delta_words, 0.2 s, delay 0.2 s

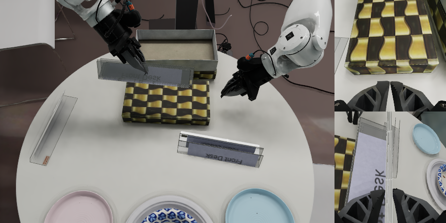R -61 578 461, 57 71 -40, -10 -43 -90, 7. L 176 724 482, -64 77 -5, 4 9 99, 0. Camera 803, 0 87 50, 100 0 0

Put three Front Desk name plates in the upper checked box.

R right 31 down 1 away 54 ccw 3 close 7 L right 0
